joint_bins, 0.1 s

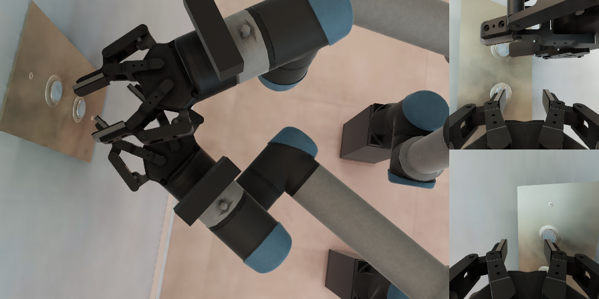R joints -181 -82 66 -164 -55 0, 648 11 1103, 83 56 -1, 56 -83 -1, 50. L joints -213 -78 83 -203 -91 0, 646 -9 1030, 79 -53 30, -56 -83 0, 50. Camera 491 99 1517, 3 -16 -99, -99 -16 0

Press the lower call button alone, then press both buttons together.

124 120 136 127 132 128 255 127 121 138 124 129 129 255
